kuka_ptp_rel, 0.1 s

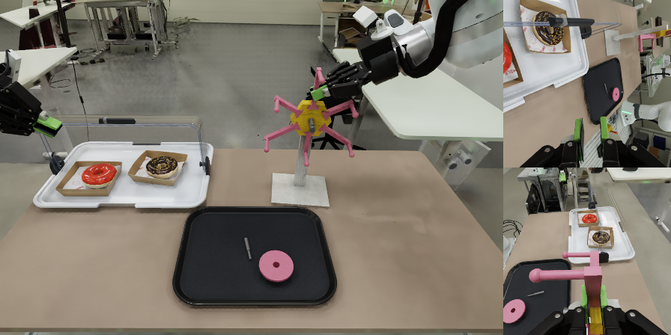R joints 9 -2 -2 -114 66 110 -104, 563 -145 310, 8 87 -49, 100 -8 1, 16. L joints -7 -3 36 -116 -48 86 46, 492 431 254, 3 -82 -58, -12 -57 81, 23. Camera -56 14 581, 79 -2 -62, -1 -100 2

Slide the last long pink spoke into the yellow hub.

R: PTP_REL {A1 0.00, A2 0.12, A3 0.00, A4 0.14, A5 0.01, A6 -0.01, A7 0.02}
R: GRIP(0.0)
L: GRIP(23.7)
